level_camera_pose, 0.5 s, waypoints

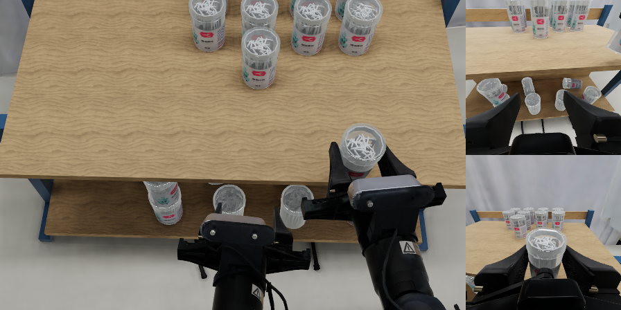R 153 629 325, -13 15 98, 99 5 13, 50. L 20 730 282, 8 43 90, 100 -1 -9, 66. Camera 989, 0 89 46, 100 0 0
R538657331487515598599505513050 L505682320508543590600499491066

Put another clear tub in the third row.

R529657358485517597599501515008 L522705326502550587600501498067
